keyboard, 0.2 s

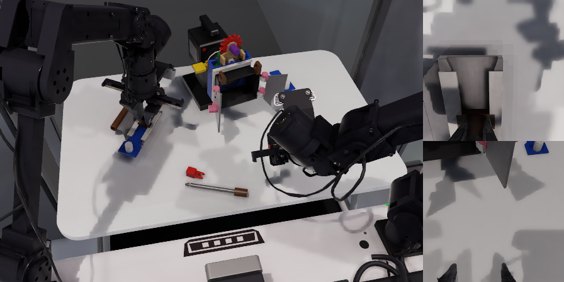R 142 611 523, -17 65 74, 97 0 22, 29. L -147 654 625, -8 100 2, 94 8 -32, 15. Camera 698, 0 76 65, 100 0 0

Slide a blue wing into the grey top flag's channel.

R> d28 w10 k1 q1 L> a2 f9 w2 e1 x15
